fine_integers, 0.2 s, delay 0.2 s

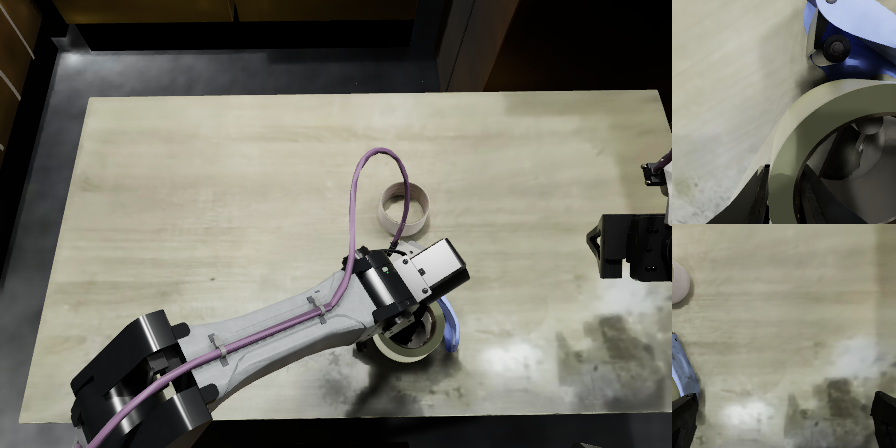R 273 -351 263, 47 2 -88, 1 -100 -2, 89. L 245 -74 72, 23 -9 -97, -51 -86 -4, 14. Camera 57 -1 818, 40 -1 -92, -2 -100 0
27280,-35149,26282,-30264,-65,-7617,8939,24540,-7397,7245,29785,-8172,3790,1391

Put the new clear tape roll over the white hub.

27287,-35146,26269,-30270,-69,-7604,8951,23283,-8172,5918,30647,-4639,3828,0
